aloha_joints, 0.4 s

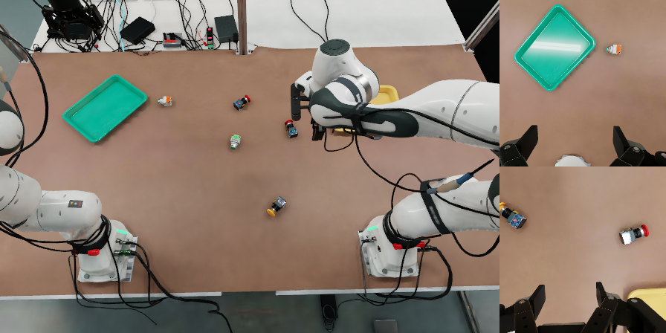R joints 23 -21 19 -141 6 119 -49, 304 -242 269, -3 -4 -100, 100 -5 -2, 66. L joints 0 -5 -6 -94 2 87 -11, 513 491 484, -5 4 -100, 9 -100 -5, 89. Camera -245 -17 1117, 44 0 -90, -1 -100 -1
[-0.005, -0.079, -0.104, -1.635, 0.042, 1.517, -0.194, 1.00, 0.404, -0.362, 0.329, -2.465, 0.109, 2.071, -0.853, 0.74]

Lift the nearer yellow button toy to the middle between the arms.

[-0.005, -0.079, -0.104, -1.635, 0.042, 1.517, -0.194, 1.00, 0.587, -0.339, 0.422, -2.641, 0.174, 2.315, -1.088, 0.74]
